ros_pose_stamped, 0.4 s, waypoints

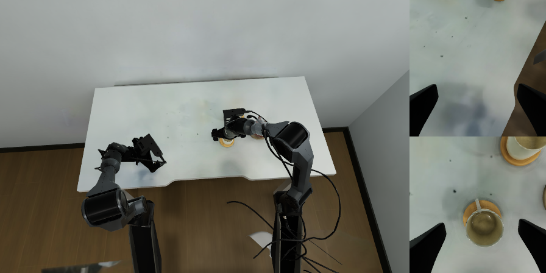R 329 -89 62, 30 2 -95, 6 -100 0, 100. L 223 235 136, 31 -49 -82, -86 -51 -2, 100. Camera -186 48 1072, 45 -3 -89, -7 -100 -1
right_pose: {position: {x: 0.3293, y: -0.0893, z: 0.0622}, orientation: {x: -0.988, y: -0.030, z: -0.150, w: 0.007}}
right_gripper: {position: 0.0998}
left_pose: {position: {x: 0.2231, y: 0.2347, z: 0.1363}, orientation: {x: 0.828, y: -0.472, z: 0.267, w: 0.141}}
left_gripper: {position: 0.0998}

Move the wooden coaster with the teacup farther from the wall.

right_pose: {position: {x: 0.3286, y: -0.0923, z: 0.0060}, orientation: {x: -0.989, y: -0.031, z: -0.146, w: 0.008}}
left_pose: {position: {x: 0.2231, y: 0.2347, z: 0.1363}, orientation: {x: 0.829, y: -0.471, z: 0.268, w: 0.141}}
